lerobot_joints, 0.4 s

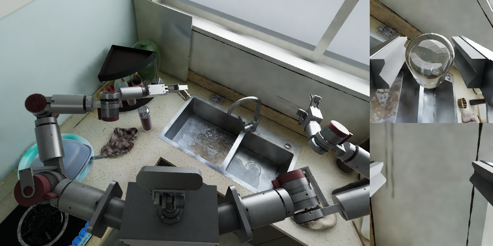R joints 94 16 -60 -125 63 86 -12, 480 -599 359, 86 -30 -41, 37 -18 91, 83. L joints -25 56 14 -103 -59 29 -111, 520 -5 385, 49 -76 -42, -33 -61 72, 46. Camera -192 -30 1200, 54 0 -84, 4 -100 2
{"right_j1.pos": 93.9, "right_j2.pos": 16.5, "right_j3.pos": -60.0, "right_j4.pos": -125.4, "right_j5.pos": 62.5, "right_j6.pos": 86.2, "right_j7.pos": -12.4, "right_grip.pos": 100, "left_j1.pos": -24.8, "left_j2.pos": 56.1, "left_j3.pos": 13.8, "left_j4.pos": -102.8, "left_j5.pos": -59.5, "left_j6.pos": 28.7, "left_j7.pos": -111.3, "left_grip.pos": 56}

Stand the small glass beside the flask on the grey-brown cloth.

{"right_j1.pos": 79.9, "right_j2.pos": 29.8, "right_j3.pos": -54.0, "right_j4.pos": -125.2, "right_j5.pos": 49.3, "right_j6.pos": 81.6, "right_j7.pos": -24.0, "right_grip.pos": 100, "left_j1.pos": -24.9, "left_j2.pos": 56.1, "left_j3.pos": 13.9, "left_j4.pos": -102.5, "left_j5.pos": -59.7, "left_j6.pos": 28.8, "left_j7.pos": -111.3, "left_grip.pos": 42}
